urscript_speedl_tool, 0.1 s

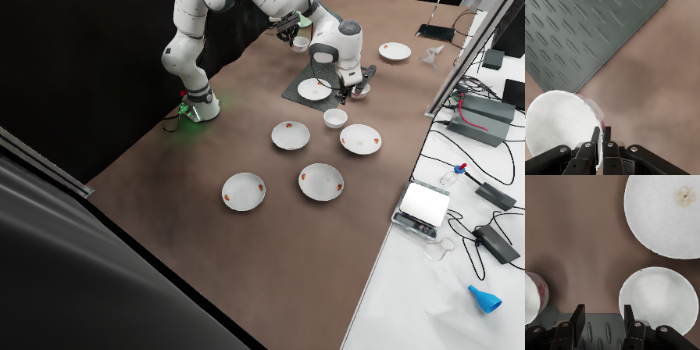R 322 736 878, 20 96 18, -63 26 -73, 44. L 107 725 1357, 25 97 5, -94 26 -23, 6. Camera 860, -7 83 55, 100 8 0

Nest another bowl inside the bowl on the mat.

speedl(in_tool([0.016, 0.113, -0.039, -0.05, -0.02, -0.14]), a=5) # right
rq_move(127) # right
speedl(in_tool([0.086, -0.075, 0.006, 0.00, 0.12, 0.36]), a=5) # left
rq_move(255) # left
